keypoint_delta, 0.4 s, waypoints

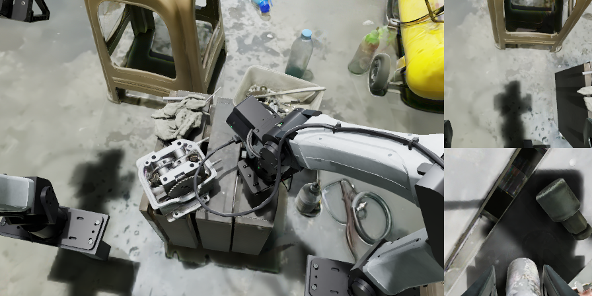R 79 679 268, -8 99 13, 89 1 46, 36. L -336 399 450, 8 88 46, 98 1 -19, 98. Camera 701, 0 90 45, 100 0 0

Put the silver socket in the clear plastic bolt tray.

R502511502500501491508500495 L500500500
